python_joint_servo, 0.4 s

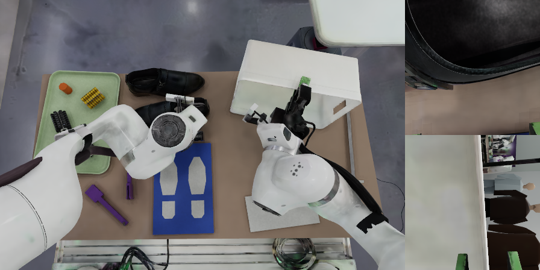R joints -10 -8 38 -142 -113 124 54, 583 -272 237, 92 -38 -13, 13 -3 99, 36. L joints -9 16 -27 -124 25 145 -53, 490 65 31, 17 0 -99, 0 -100 0, 82. Camera 305 3 847, 23 -1 -97, -2 -100 0
right.servo_j([-0.167, -0.134, 0.665, -2.481, -1.974, 2.165, 0.943])
right.gripper.move(0.036)
left.servo_j([-0.158, 0.277, -0.467, -2.157, 0.443, 2.534, -0.928])
left.gripper.move(0.082)

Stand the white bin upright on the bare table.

left.servo_j([-0.179, 0.317, -0.439, -2.156, 0.492, 2.570, -0.967])
